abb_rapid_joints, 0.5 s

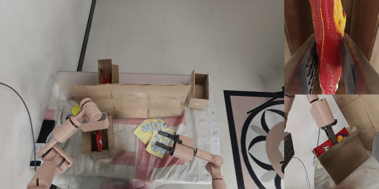R joints -93 89 90 -79 102 75 -77, 412 -42 253, 31 95 11, 84 -22 -49, 82. L joints -129 -80 137 -88 -40 110 -61, 463 305 164, -8 -1 -100, 18 -98 0, 20. Camera 26 38 1398, 49 1 -87, 3 -100 0
T_ROB_R: MoveAbsJ [-93.4,88.6,90.4,-79.5,101.7,75.0,-76.6], vmax, fine, tool0;
T_ROB_R: g_MoveTo 81.8;
T_ROB_L: MoveAbsJ [-129.1,-79.5,137.3,-88.0,-40.2,109.5,-60.8], vmax, fine, tool0;
T_ROB_L: g_MoveTo 19.8;

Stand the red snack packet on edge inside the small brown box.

T_ROB_R: g_MoveTo 81.6;
T_ROB_L: MoveAbsJ [-127.0,-79.6,138.3,-85.4,-38.3,105.8,-59.2], vmax, fine, tool0;
T_ROB_L: g_MoveTo 17.5;
